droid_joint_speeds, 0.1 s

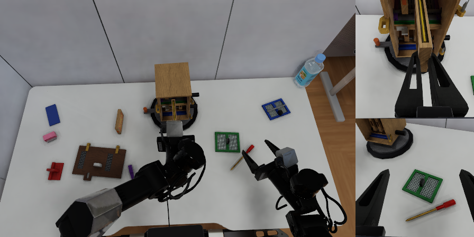R joints 1 66 -21 -30 23 0, 286 -259 178, 88 39 -26, 38 -92 -10, 83. L joints -59 117 -93 9 53 -30, 368 -15 188, 93 -1 -38, 0 -100 2, 12. Camera 72 -12 879, 42 -1 -91, -5 -100 -1

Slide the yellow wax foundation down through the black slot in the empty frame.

[0.00, -0.01, 0.01, 0.00, 0.00, 0.00, 0.14, 0.06, 0.05, -0.07, -0.01, -0.06, 0.06, 1.00]
